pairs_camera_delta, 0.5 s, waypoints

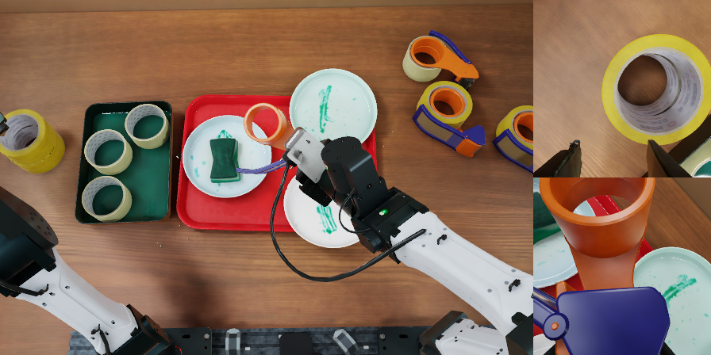R 77 -41 804, -36 -44 82, 62 -77 -14, 40. L -498 -70 805, -15 16 97, 69 -68 23, 39. Camera 890, -2 -33 -94

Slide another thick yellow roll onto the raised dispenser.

R: position x=+0 y=+0 z=+0 grip=-40 | L: position x=-15 y=+9 z=+44 rotation rx=+0.9 ry=-1.2 rz=+0.3 grip=+1
